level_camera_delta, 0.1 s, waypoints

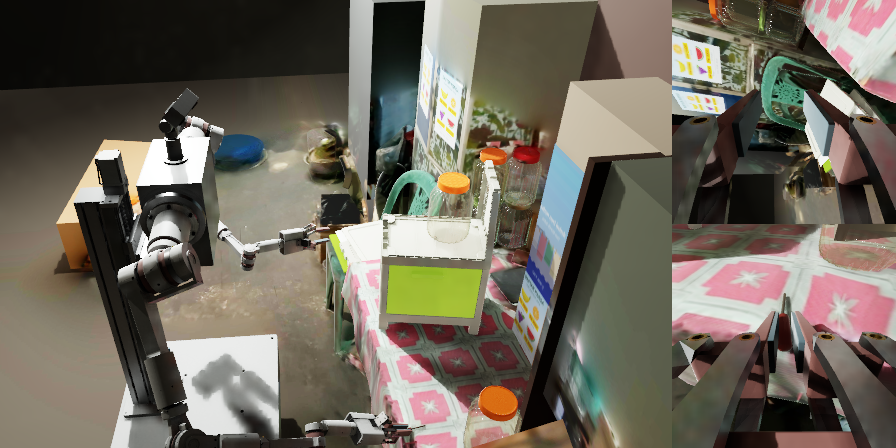R 197 1447 1069, 80 49 34, 39 0 -92, 11. L -39 1309 1843, 84 16 51, -2 97 -26, 38. Base. Head -11 43. Camera 1467, 0 56 83, 100 0 0

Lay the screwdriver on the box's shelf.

R502496497500501500492 L500500500500500500499 B499500500 E500499
